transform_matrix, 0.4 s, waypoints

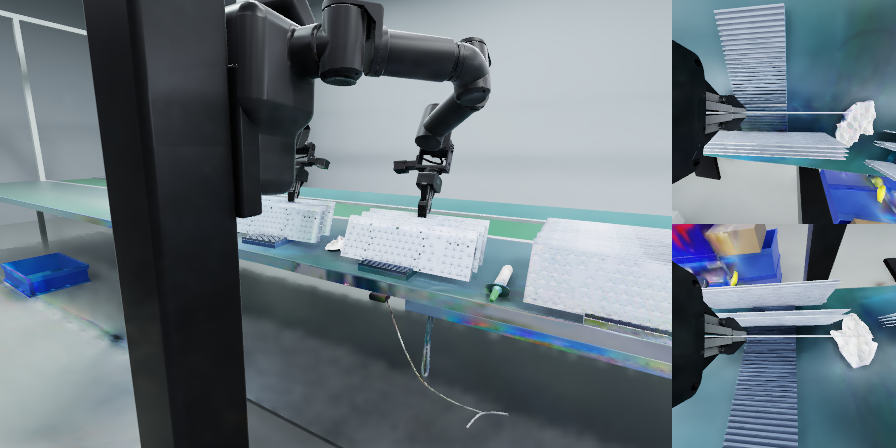R 397 -273 122, -41 1 -91, 91 -3 -41, 3. L 424 259 123, -38 -3 -92, -92 -8 39, 3. Camera -649 -621 321, 83 52 -21, 54 -84 0
right matrix: 0.031 0.912 -0.409 0.397 1.000 -0.030 0.008 -0.273 -0.005 -0.409 -0.913 0.122; gripper: 0.003
left matrix: 0.083 -0.919 -0.385 0.424 -0.997 -0.076 -0.033 0.259 0.001 0.386 -0.922 0.123; gripper: 0.003

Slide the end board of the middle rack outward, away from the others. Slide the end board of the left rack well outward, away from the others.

right matrix: 0.031 0.913 -0.408 0.395 1.000 -0.030 0.009 -0.273 -0.004 -0.408 -0.913 0.116; gripper: 0.000
left matrix: 0.083 -0.919 -0.385 0.422 -0.997 -0.076 -0.034 0.259 0.002 0.386 -0.922 0.117; gripper: 0.000
